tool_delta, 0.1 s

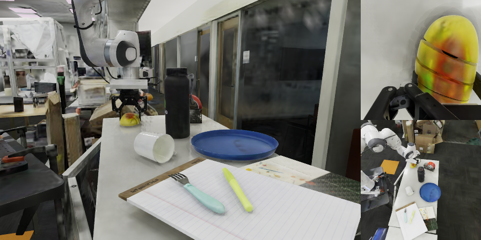R -206 226 1018, -3 100 7, -100 -2 -9, 74. Camera 238, 0 22 98, 100 0 0

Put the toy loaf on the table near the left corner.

R502498505502501499465
